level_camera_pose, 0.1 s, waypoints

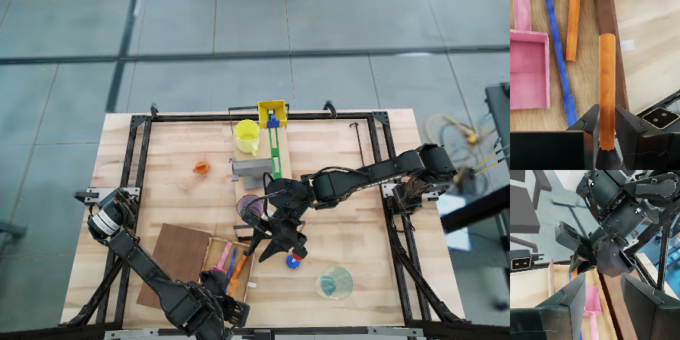R -10 775 116, -60 42 -68, -79 -46 41, 29. L -94 942 10, 34 93 11, 89 -28 -36, 12. Camera 1036, -2 92 40, 100 2 0
R498694279440542432421454541029 L476736253534593511589472464012

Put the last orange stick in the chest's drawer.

L481745253530595511592474470000
